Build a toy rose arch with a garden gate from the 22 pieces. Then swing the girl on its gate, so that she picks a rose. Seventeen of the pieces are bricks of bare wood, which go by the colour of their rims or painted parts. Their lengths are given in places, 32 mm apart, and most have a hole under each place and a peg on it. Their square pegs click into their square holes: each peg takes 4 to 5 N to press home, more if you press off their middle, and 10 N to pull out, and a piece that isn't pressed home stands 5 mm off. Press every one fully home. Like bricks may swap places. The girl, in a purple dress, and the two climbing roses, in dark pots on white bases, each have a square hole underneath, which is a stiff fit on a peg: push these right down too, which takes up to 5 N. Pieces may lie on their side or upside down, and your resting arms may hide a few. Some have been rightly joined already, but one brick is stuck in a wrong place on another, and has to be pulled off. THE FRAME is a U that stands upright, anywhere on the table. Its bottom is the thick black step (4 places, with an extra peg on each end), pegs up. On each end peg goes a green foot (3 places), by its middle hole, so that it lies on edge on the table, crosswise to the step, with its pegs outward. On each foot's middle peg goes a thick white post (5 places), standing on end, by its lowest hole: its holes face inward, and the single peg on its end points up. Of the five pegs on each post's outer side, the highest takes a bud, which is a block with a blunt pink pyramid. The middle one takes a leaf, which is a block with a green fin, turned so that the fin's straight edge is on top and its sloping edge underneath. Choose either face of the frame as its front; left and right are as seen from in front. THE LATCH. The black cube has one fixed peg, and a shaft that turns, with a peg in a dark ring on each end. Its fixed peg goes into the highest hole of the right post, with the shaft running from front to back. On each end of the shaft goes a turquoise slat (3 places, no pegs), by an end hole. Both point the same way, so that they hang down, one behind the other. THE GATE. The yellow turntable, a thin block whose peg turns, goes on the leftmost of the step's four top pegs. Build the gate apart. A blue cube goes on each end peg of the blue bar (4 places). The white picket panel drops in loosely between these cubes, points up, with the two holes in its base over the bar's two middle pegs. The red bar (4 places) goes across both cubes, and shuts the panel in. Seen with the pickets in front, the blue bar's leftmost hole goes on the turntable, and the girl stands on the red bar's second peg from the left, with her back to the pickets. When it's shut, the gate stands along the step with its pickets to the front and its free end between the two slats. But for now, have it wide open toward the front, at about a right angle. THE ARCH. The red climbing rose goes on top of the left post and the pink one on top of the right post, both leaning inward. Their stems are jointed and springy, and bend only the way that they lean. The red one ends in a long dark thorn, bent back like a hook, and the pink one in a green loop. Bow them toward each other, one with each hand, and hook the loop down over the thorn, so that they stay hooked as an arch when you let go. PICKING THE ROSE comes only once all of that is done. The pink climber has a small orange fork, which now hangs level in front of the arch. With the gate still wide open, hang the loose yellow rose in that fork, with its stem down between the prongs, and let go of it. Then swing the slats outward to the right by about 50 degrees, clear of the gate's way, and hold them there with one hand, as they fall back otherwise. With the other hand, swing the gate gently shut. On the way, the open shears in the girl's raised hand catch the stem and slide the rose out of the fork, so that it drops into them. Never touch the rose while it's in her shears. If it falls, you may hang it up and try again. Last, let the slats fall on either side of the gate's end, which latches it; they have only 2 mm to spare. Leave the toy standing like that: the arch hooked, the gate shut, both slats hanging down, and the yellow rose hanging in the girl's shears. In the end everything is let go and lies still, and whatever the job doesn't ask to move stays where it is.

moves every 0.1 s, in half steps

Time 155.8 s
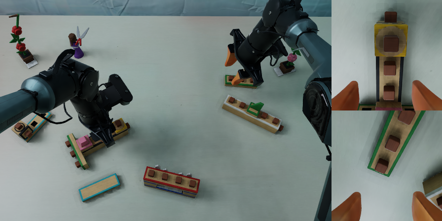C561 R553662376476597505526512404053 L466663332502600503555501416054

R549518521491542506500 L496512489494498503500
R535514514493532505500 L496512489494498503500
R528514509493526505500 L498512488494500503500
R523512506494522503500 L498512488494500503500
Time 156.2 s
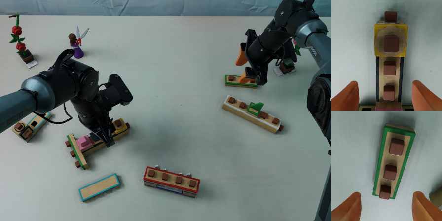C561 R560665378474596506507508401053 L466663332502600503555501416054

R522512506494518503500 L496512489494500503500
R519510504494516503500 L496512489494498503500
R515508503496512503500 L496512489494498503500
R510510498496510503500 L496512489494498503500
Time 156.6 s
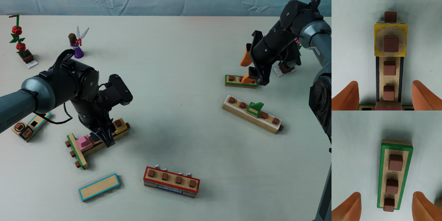C561 R563666379473596506498506400053 L466663332502600503555501416054

R507512497494510501500 L496512489494498503500
R507514495494510501500 L496512489494498503500
R507516495494508501500 L496512489493498503500
R505510495496504501500 L496512489494498503500
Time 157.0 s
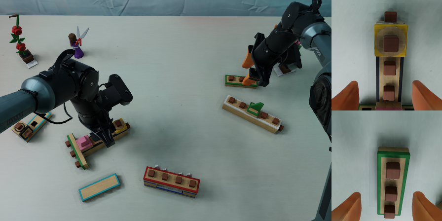C561 R565668379473596505493503400053 L466663332502600503555501416054

R501506496 L496512489494500503500
R499504496 L496512489493498503500
L496512489494498503500
L498512488494498501500
L496512489494498503500
L496512489494498503500
L496512489494498503500
L496512489493498503500
L496512489494498503500
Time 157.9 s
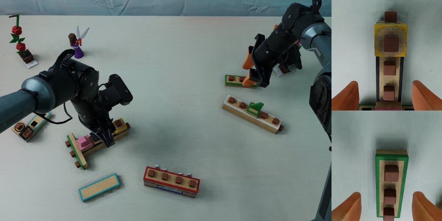C561 R565669378473596505492503400053 L466663332502600503555501416054

L496512489494500503500
L498512488494498501500
L496512489494498503500
L496512489494498503500
L496512489494498503500
L496512489494498503500
L496512489493498503500
L498512488494498501500
L496512489494498503500
L496512489494500503500
L496512489494500503500
L496512489494498503500
L496512489493498503500
L498512488494498503500
L496512489494498503500
L496512489494498501500
L496512489494498503500
L496512489494500503500
L496512489494498503500
L496512489494498503500
L496512489494498503500
L498512488494498501500
L498512488494498501500
L496512489493500503500
L496514489494498503500
L495514487494498503500
L495514487493498503500
L496512489494498503500
L496512489494500503500
L496512489494500503500
L496512489494498503500
L496512489494498501500
L496512489494498501500
L496512489494498503500
L496512489494500503500
L496512489494498503500
L496512489494498503500
L496512489494498503500
L496512489494498503500
L496512489494498501500
L496512489494498501500
L496512489494500503500
L498512488494500503500
L496512489494498503500
L496512489494498503500
L496512489494498503500
L496512489494498503500
L496512489494498501500
L496512489494500501500
L496512489494500503500
L498512488494498503500
L498512488494498503500
R496510499 L498526490494500503500
R491520498498502500500 L500538492
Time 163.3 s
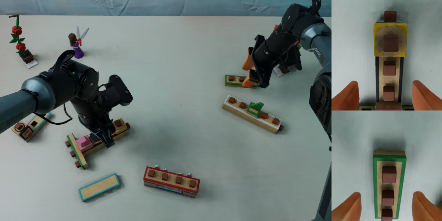C561 R565670377473596504492502400053 L466663332502600503555501416054

R491520498 L500540492494502503500
R492518501 L500540488494500503500
R494518503 L498538488494500503500
R494514503 L498532488494500503500
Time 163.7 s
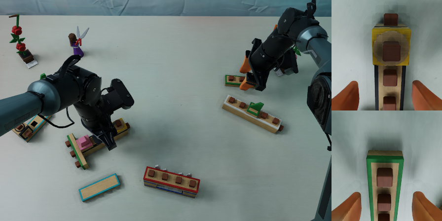C561 R563672377473596503492501400053 L466668332502600503554502416054

R496514503 L498530488494500501500
R496514503 L497530486494500501500
R496514503 L495532487493500503500
R496512503 L495528487493500503500
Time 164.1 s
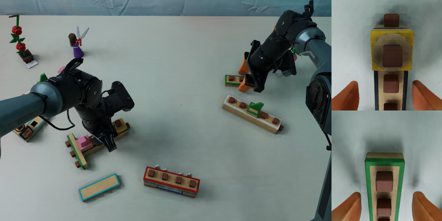C561 R563674377473596503492501400053 L466670332502600503554502416054

R498510502 L497526486493500503500
R498508502 L497524486494498503500
R498508502 L497524486494498503500
R496510503 L497524486494498503500
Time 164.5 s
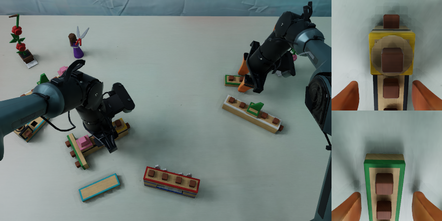C561 R563675377473596503491501400053 L466671332502600503553502416054

R498508502502500500485 L495522487493500503484
R498506502502500502485 L495518487492500501484
R498504502502500502493 L495516487492498501492
R499502504 L495516487494498503500
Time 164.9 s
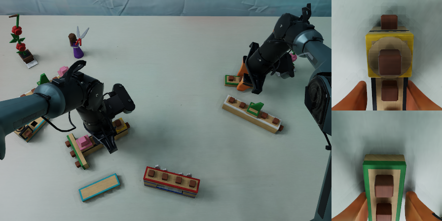C561 R562676377472596503491501400038 L466672332501600503553502415038

R501500504 L497516486494498503500
R503500504 L497516486494498503500
R503500504502498500462 L495514487493498503462
R503500504502498500462 L495514487492498501462
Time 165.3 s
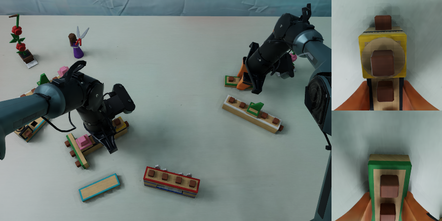C561 R562676377472596503491501400031 L467672332502600503553502415032

R503500504502498500470 L495514487492498501469
R503500504502498500470 L495514487494498503469
R503500504502498500470 L497514486494498503469
L495516487493498503490
L495516487493498503490
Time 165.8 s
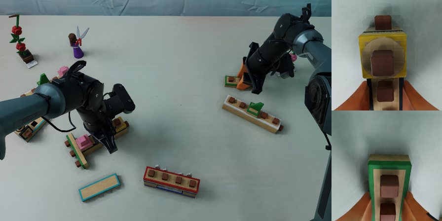C561 R562676377472596503491501400031 L467672332502600503553502415032

L495514487493498503490
L495514487494498503490
L495514487493498503490
L495514487493498503490
L495514487493498503490
L495514487494498503490
L495514487493498503490
L495514487494498503490
L495514487494498501490
L495514487494498503490
L496514489494498503490
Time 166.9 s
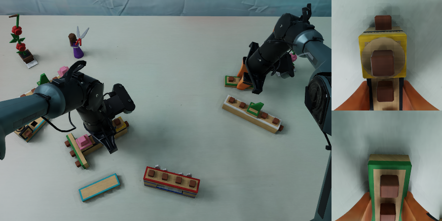C561 R562676377472596504492501400031 L467672332502600503553502415032

L496514489494498503490
L495514487494498501490
L495514487494498501490
L493514487494498503490
L495514487494498503490
L495514487494498503490
L496514489494498503490
L496514489494498501490
L495514487494498501490
L495514487494498503490
L495514487494498503490
L495514487494498503490
R500480498 L495494487494498501490
R500462498 L495472487494498501490
R498434509506496501490 L501454508502504500490
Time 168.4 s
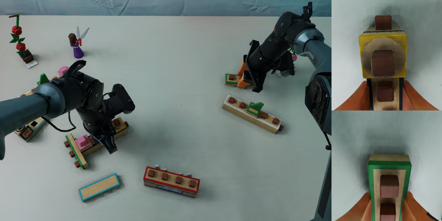C561 R562674378472596505492502400031 L466671332501600502553501415032

R495410517515490501490 L512438530514508497490
R489406516521480502490 L523444559528514495490
R486414513525470503490 L528458572535518493490
R486442503517474503490 L521476555528514495490
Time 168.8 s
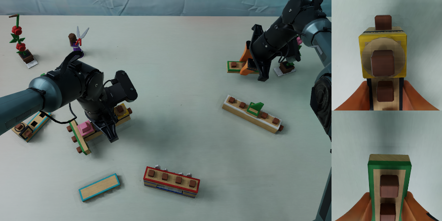C561 R561662382470595512501513401031 L469664340504599514548510413032

R481452497517470505490 L528478560531516492490
R479450496519466504490 L533476569537520491490
R482458493515472505490 L527480556529516492490
R480460492515470505490 L532476559531518494490
